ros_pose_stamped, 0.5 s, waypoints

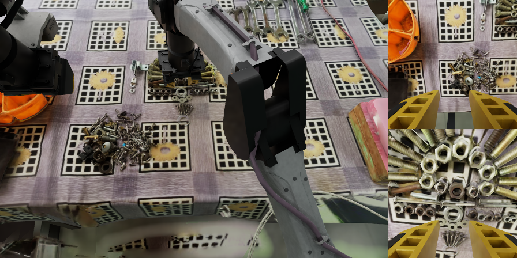R 468 -10 43, 10 2 -100, 13 -99 -1, 33. L 337 215 193, 32 0 -95, 0 -100 0, 34. Camera 59 -16 546, 47 -4 -88, -3 -100 3
right_pose: {position: {x: 0.4683, y: -0.0099, z: 0.0426}, orientation: {x: -0.997, y: -0.065, z: -0.048, w: 0.007}}
right_gripper: {position: 0.0333}
left_pose: {position: {x: 0.3368, y: 0.2153, z: 0.1935}, orientation: {x: 0.987, y: 0.000, z: 0.161, w: 0.001}}
left_gripper: {position: 0.0343}

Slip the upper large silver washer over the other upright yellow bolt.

right_pose: {position: {x: 0.4659, y: -0.0073, z: 0.0169}, orientation: {x: -0.997, y: -0.069, z: -0.031, w: 0.000}}
right_gripper: {position: 0.0344}
left_pose: {position: {x: 0.3368, y: 0.2153, z: 0.1934}, orientation: {x: 0.987, y: 0.000, z: 0.161, w: 0.001}}
left_gripper: {position: 0.0346}
